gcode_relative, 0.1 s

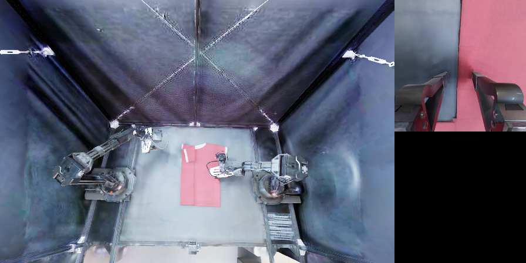R 64 -162 16, -1 8 -100, -6 99 8, 35. L 222 239 122, 2 -43 -90, 100 1 2, 35. Camera -172 5 1140, 44 -2 -90, 1 -100 3

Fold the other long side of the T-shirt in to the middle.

T1 G91 G1 X0.0 Y0.0 Z0.0 A0.0 B0.0 C0.0 S36.0
T2 G91 G1 X0.0 Y0.0 Z0.0 A0.0 B0.2 C0.0 S36.5
